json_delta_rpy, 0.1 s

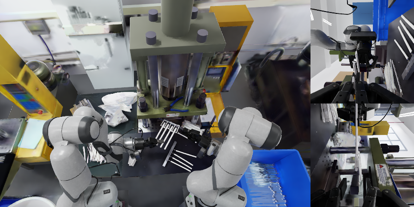R 381 -223 210, 58 82 3, 0 -4 100, 41. L 319 -70 211, 0 -100 5, 0 -5 -100, 3. Camera -101 -28 1327, 53 -1 -85, -6 -100 -2

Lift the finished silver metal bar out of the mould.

{"right": {"position": {"x": 1.1, "y": 1.4, "z": 0.0}}, "left": {"grip": 0.00}}
